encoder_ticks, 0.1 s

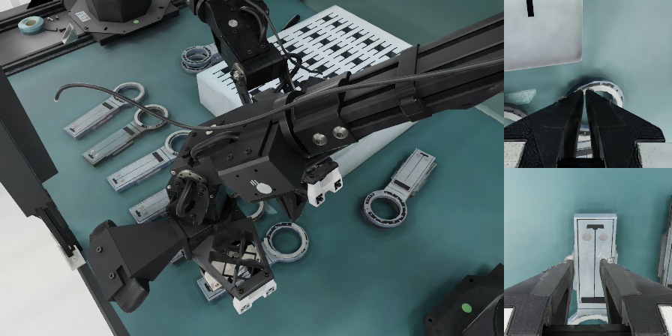R joints 35 10 29 -2 53 -50, -188 -182 37, 2 -1 -100, 8 100 -1, 17. L joints -6 49 -37 5 57 -101, -64 -165 34, 2 -34 -94, 4 -94 34, 0. Camera -301 -386 510, 39 51 -77, 79 -62 -1
2446,2165,2375,2029,2647,1481,17,1974,2608,1630,2099,2699,895,0

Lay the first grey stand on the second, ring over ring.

2446,2138,2351,2030,2679,1482,16,1948,2489,1780,2090,2712,835,0
